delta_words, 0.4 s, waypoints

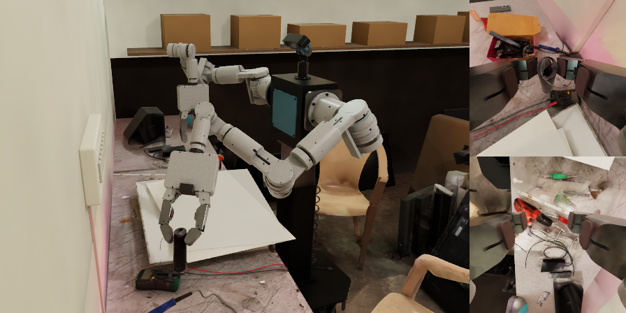R -207 690 2153, 0 100 -2, -93 -1 -36, 101. L -164 673 1116, -14 71 -69, -99 -3 17, 38. Base. Camera 876, 0 34 94, 100 0 0

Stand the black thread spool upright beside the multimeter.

R right 0 tipaway 0 L left 83 up 33 away 38 tipnear 1 cw 30 tipleft 1 close 1 B500500499
